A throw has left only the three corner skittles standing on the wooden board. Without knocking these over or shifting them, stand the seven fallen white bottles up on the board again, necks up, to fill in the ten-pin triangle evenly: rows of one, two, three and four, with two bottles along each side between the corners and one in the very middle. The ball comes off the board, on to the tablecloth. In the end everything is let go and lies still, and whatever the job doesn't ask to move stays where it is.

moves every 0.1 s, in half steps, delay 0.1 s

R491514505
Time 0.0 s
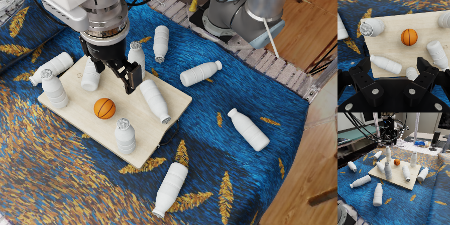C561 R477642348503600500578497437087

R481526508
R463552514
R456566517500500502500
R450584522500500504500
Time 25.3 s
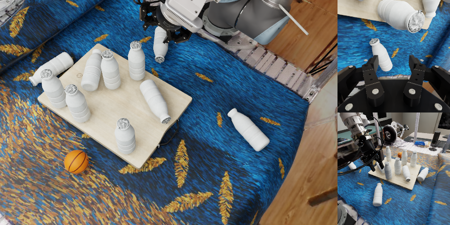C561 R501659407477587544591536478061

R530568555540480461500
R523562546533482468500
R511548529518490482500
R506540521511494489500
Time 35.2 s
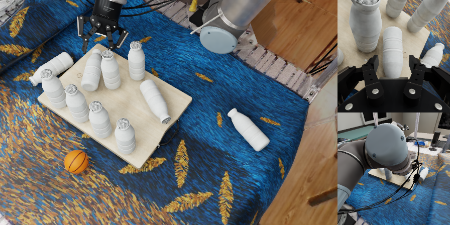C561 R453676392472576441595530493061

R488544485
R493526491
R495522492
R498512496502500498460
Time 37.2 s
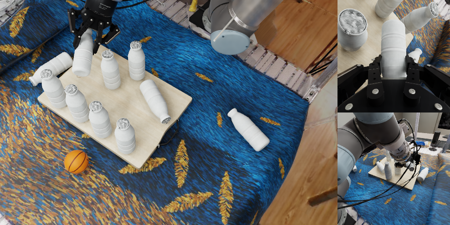C561 R448657389454580462583554512043

R514406464561480540490
R520418460560480536490
R529438452562478531490
R532452448564478529490
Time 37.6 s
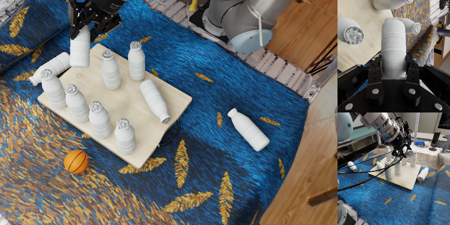C561 R451641382438577486566561545043

R538474441567472527490
R541484435569470526490
R547504432571464522490
R549514430571462520490
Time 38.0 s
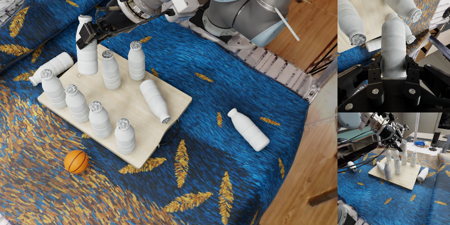C561 R458638371427568505546543578043

R544538441564462515490
R539552449555462510490
R526582467543464503490
R519598476538464500490
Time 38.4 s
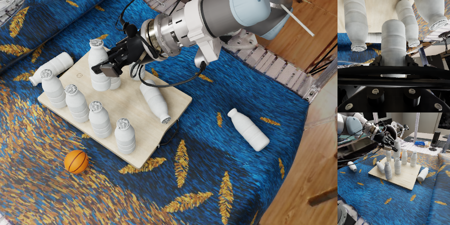C561 R466647362420560510522514597043

R505604489526472497490
R497598492518478496490
R488576499508488497490
R486558500506494499490
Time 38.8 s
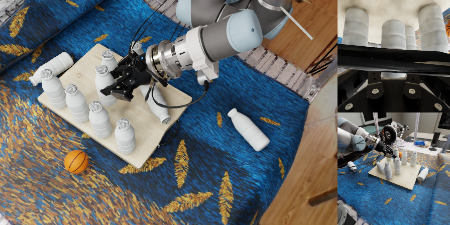C561 R466664360420560505507501600043

R490536501
R496528500
R500514502
R500506502
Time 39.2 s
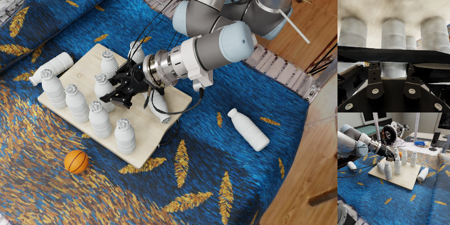C561 R464670360420560506507500600043

hold
hold
R500502500500500498518
R500502500500500498518
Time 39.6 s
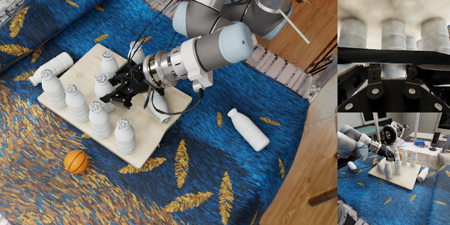C561 R464670360420560506507500600043

R500502500500500498518
R500498500500500500514
hold
hold
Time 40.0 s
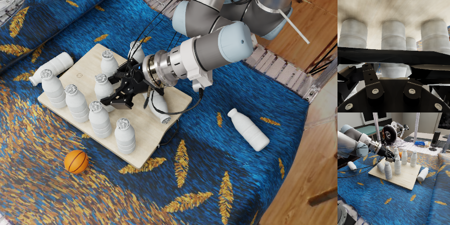C561 R464670360420560506507500600061

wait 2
R514486498
R526472497
R548452497
R556444496
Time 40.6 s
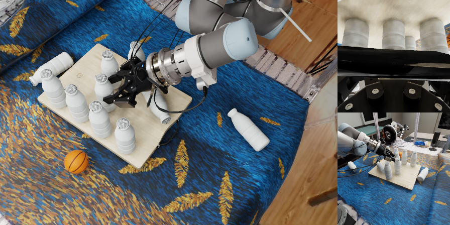C561 R468666360421560506507500600061

R562448495498508498500
R556458494496514496500
R551476492495526494515
R549488492495532494515
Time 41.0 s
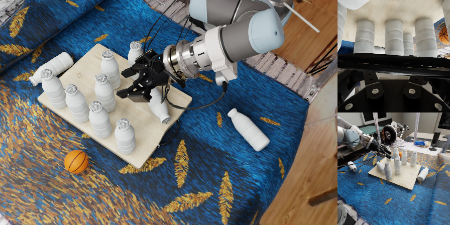C561 R479658359422562511514501599061

R547500491495540492515
R545506493495542492500
R547510491495548492500
R549514490495552492500
